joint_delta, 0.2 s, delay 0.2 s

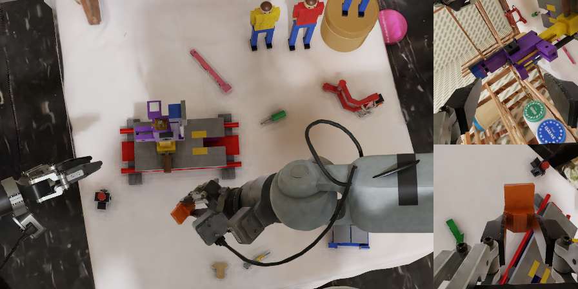R joints -24 43 -56 115 -15 -27 -29, 306 32 131, 26 53 -81, 79 36 49, 28. L joints 1 -25 81 -80 76 -11 -58, 402 168 231, 21 -95 -24, 41 31 -86, 62. Camera 107 33 1359, 23 -6 -97, -25 -97 0

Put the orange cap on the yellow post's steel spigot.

R380413559530592566692472 L557498508477370460522486
